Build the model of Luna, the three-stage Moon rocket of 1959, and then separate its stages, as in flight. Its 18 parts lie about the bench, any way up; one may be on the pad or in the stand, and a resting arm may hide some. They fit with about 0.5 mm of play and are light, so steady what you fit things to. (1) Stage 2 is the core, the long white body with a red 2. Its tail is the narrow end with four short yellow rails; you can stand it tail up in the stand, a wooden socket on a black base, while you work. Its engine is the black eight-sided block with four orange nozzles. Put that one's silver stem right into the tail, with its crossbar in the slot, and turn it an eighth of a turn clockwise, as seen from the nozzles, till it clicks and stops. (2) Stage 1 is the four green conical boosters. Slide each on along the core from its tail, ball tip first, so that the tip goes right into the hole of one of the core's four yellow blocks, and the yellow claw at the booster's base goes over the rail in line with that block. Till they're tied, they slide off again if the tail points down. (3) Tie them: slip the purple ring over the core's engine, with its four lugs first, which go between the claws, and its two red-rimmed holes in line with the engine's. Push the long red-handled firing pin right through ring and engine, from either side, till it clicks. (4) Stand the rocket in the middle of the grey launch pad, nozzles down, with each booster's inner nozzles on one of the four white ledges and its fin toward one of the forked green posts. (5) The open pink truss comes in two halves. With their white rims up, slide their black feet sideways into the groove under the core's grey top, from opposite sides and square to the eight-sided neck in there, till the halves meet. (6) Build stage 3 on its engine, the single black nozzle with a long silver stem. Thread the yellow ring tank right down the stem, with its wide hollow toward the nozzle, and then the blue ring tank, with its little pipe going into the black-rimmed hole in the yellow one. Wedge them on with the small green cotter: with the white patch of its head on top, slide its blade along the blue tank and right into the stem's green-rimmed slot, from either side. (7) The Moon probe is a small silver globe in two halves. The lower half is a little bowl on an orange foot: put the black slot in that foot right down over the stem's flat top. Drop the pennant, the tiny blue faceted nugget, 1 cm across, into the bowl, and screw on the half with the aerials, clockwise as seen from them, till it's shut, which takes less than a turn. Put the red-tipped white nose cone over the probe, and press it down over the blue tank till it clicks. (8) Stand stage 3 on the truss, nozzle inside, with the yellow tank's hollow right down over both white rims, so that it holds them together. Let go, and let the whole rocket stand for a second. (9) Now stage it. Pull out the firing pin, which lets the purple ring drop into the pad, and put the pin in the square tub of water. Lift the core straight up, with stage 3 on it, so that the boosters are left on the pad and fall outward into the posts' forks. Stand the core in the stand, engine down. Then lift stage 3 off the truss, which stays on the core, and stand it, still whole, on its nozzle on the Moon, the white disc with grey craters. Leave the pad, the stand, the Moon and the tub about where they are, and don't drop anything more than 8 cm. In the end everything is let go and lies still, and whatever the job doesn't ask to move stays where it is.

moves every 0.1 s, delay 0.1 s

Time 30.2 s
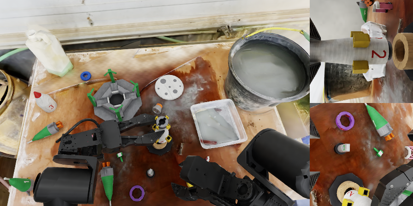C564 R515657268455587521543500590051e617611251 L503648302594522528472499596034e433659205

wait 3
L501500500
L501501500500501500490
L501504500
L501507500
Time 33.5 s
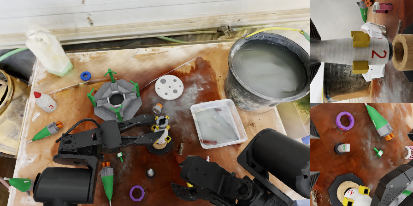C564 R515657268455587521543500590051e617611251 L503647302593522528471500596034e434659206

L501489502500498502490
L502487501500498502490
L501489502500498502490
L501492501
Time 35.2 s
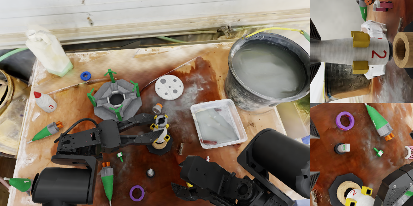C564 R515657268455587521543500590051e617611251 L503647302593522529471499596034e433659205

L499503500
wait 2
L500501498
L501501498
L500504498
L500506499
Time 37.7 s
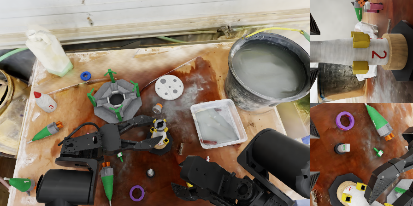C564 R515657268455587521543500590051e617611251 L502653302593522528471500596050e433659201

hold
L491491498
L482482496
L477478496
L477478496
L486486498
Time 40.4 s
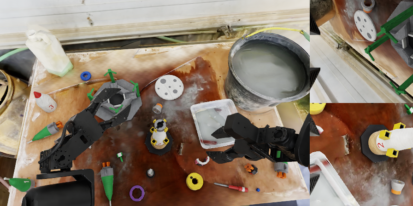C564 R546668293459590517538500592058e630596228 L474638323553536577447444563050e416655208

R531511488495498491500 L492499507507495508500
R532508486494498490500 L491495508508494509500e500500500
R531507487494498491500 L492495507507495508500e502501500
R531506487494498491500 L496494506507496507500
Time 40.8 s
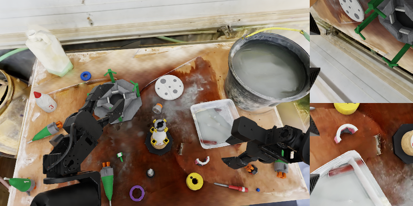C564 R560672289471595509536502593058e631594226 L469637326541534585450431552050e414654208

R532507483493498490500 L492491507509495509500
R530506484494498490500 L493492506508496509500
R529507483494498490500 L494491506508496509500
R530508481492498489500 L493489506509495509500
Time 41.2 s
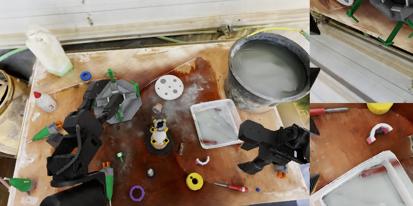C564 R573675284485599501534505594058e632592225 L466633329531528591456420540050e413654209

R527507483493498491500 L494491504508496508500e502501500
R514503492496499495500 L493489504509495510500
R503502495e500496502 L491486504511494512500
L494484503511495513500
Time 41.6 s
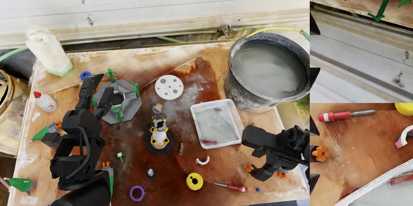C564 R581677279495600493533508594058e632589226 L461627331520519596466409525050e413654210

L494483503512494514500
L495483502512494514500
L496484501511495514500
L496483500511495514500
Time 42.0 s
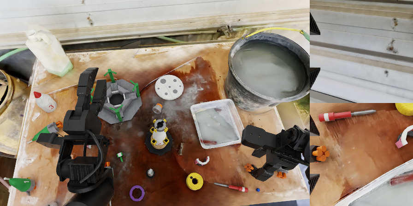C564 R581677279495600493533508594058e632589226 L458619332508505600484401506050e413654211

L496483499511495515500
L497484498511495515500e502501497
L497483497511494515500e503502497
L497486496510493514500
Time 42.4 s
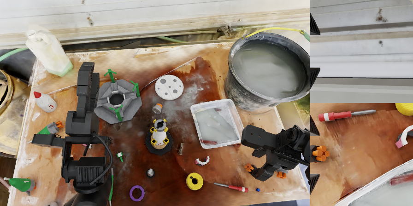C564 R581677279495600493533508594058e632589226 L456610331500489599507401489050e412654212

L499485496510494515500
L500484495510494515500
L499484494510494515500
L501486494510494515500
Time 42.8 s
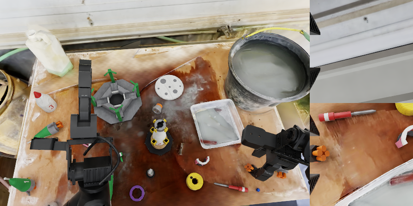C564 R581677279495600493533508594058e632589226 L455603328495474596530407477050e413654212

L501485493510493515500
L500486493509492515500
L500487493509492515500
Re501494501 L500487492509492515500e503501496
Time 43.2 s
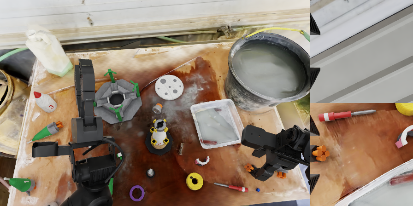C564 R581677279495600493533508594058e632589226 L456596324492459591552420469050e412653212

Re501494501 L500488492509491515500e503502495
L500489491508490514500
L501490491508491514500
L501490490508491514500
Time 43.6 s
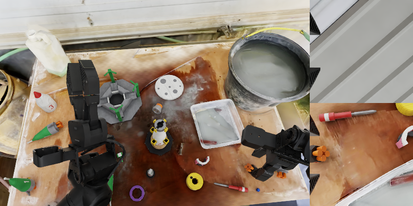C564 R581677279495600493533508594058e632588227 L456590320491446584572439468050e413654212

L501491490508490514500
L500496495504494508500
L500498496504494506500
L501495493505493508500
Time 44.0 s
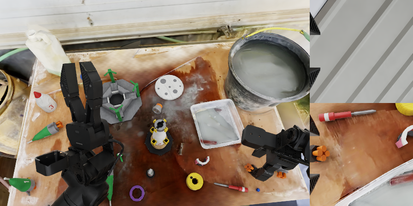C564 R581677279495600493533508594058e632587227 L457586316492437577585455472050e412653212

L500496494505494508500
L500498497503496505500
L500499498502497503500e504502496
L501498496503496504500
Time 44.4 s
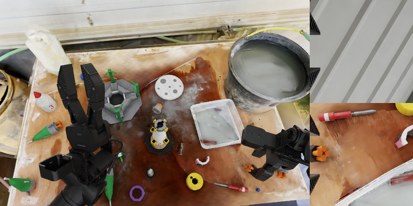C564 R581677279495600493533508594058e632587227 L458584314492431572590464476050e412653212

L501498495503495505500
L500498496503495505500
L500497496503495505500
L500499498501497503500
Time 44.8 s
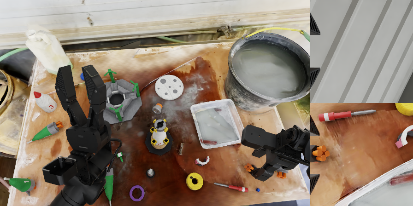C564 R581677279495600493533508594058e632587227 L458583312493427568594472480050e413654211

hold
hold
hold
L501498495504495505500
R500501500 L502495489508490510500
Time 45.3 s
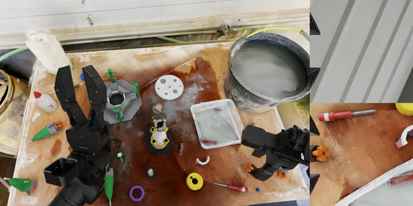C564 R581677279495600493533508594058e632587227 L459582311493426567595476482050e413654211

L502494488509488511500
L503494487510488511500
L504495487510489511500
L504495487509489511500
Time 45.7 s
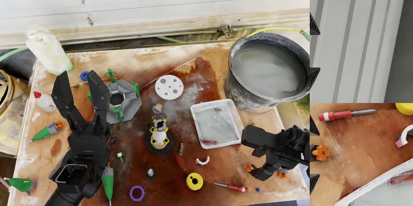C564 R581677279495600493533508594058e632587227 L461579305497417555600494497050e413654210

L504495486510488511500
L505496486510488510500
L506497486510488510500
L506498486511488510500
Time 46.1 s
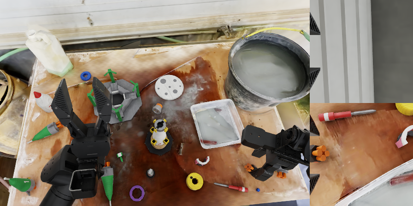C564 R581677279495600493533508594058e632587227 L464577299504409542598510514050e413654210

L506498486511489510500
L507499487511489510500
L508500486511489510500e503501497
L509501486511489510500e503501497
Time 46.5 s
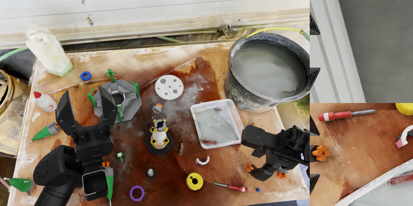C564 R581677279495600493533508594058e632587227 L468577292513405528592522533050e413654209

L509502486512489510500
L509503487512489511500
L510504488512490511500
L510506488512490511500
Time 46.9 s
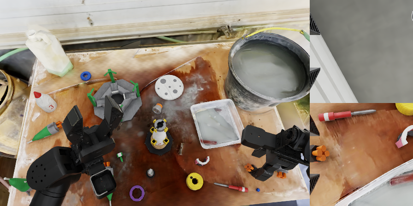C564 R581677279495600493533508594058e632587227 L473578287525404515581529551050e413654209

L511507489512490511500
L511508490512490511500
L511510491512491512500
L511511491511491512500
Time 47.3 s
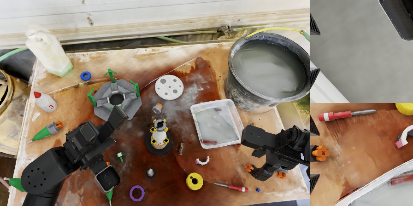C564 R581677279495600493533508594058e632587227 L478582282541409503567532567050e411653208

L511513493511491512500
L511514493512491512500
L510515495511492513500
L510516496511492513500
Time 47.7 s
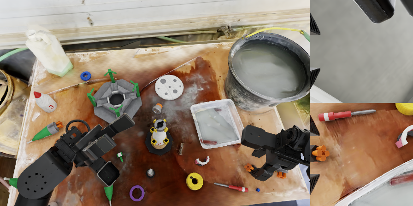C564 R581677279495600493533508594058e632587227 L483588280557418496551531581050e408652207

L509518497511492514500
L508518498510492514500
L507520500510492514500
Re501495499 L507521501510492515500
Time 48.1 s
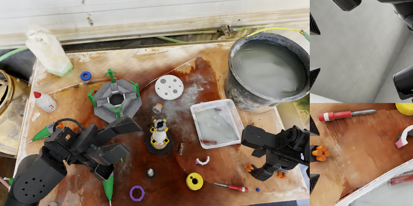C564 R581677279495600493533508594058e632587227 L488596279574433492534527590050e403649206

Re501494499 L505522502509493515500
L504522504508493515500
L502523506508492516500
L500523507508492516500
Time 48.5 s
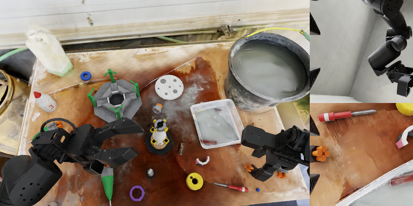C564 R581677279495600493533508594058e632586227 L490605280588453494518522596050e398646205

L498524508507492516500
L497524508506492516500
L494524509506492516500
L493524510506491516500
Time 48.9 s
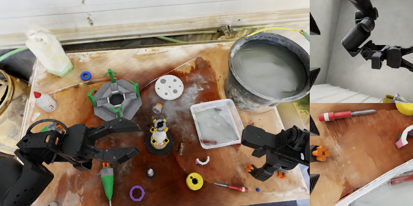C564 R581677279495600493533508594058e632586227 L489616284597476502502515599050e392641203

L490524511505491517500e479479494
L488523510504491517500e478477495
L487521510503492516500
L488518507502493513500
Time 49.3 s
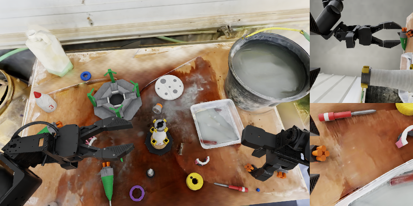C564 R581677279495600493533508594058e632586227 L484626289599500514486507599050e384633201

L489514507502494510500
L494508503501497505500
L495507503500497505500
L494508504500497506500
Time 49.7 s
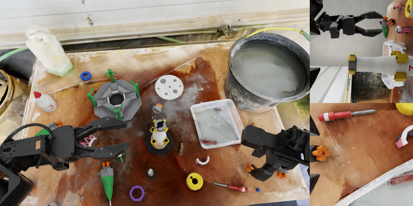C564 R581677279495600493533508594058e632586227 L481630291597511521478503598050e381629199

L493507504501497505500
L494506503501497504500
L495505502500497504500
L496505503500498504500
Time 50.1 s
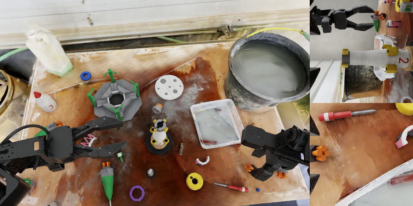C564 R581677279495600493533508594058e632586227 L478633292595517525474501597050e380627198

L496505503501498504500
L496505503501498504500
L498503501
hold
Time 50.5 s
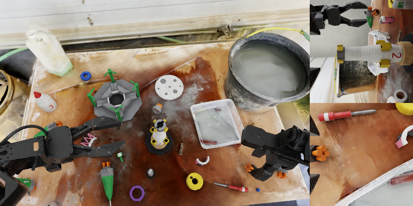C564 R581677279495600493533508594058e632586227 L477635293594522528472499596050e379626198

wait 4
R502500498502500500500
R505500496504500499500
R505501492503500499500
R504501492503500499500
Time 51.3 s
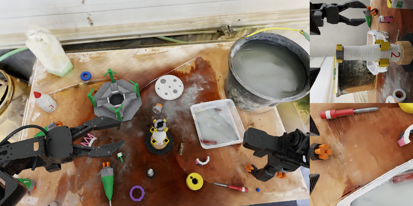C564 R583677279496600497533504594058e633587223 L477635293593522528471499596050e379626198

R505501493503501499500
R504501493503501499500
R502501496
R500500498
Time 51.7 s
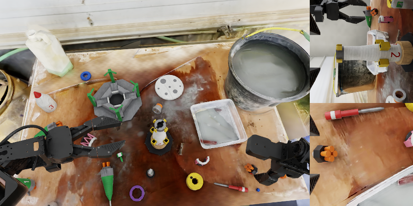C564 R585677277498600501534500594058e633588217 L477635293593522528471499596050e379626198

hold
hold
R501510499
R501518499499499500500
R500520497
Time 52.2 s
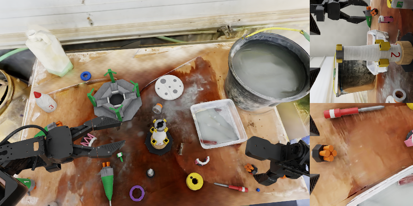C564 R585680277498600502533499594058e633589217 L477635293593522528471499596050e379626198

R500512498
R500508499
R500509501
R500509500
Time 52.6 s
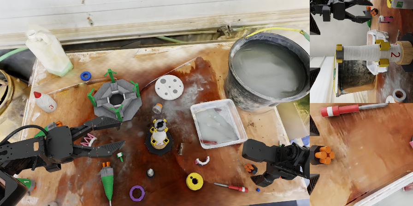C564 R585685276498600501533500594058e633589219 L477635293593522528471499596050e379626198

R500508500
R500508500
R500507500
R500505500
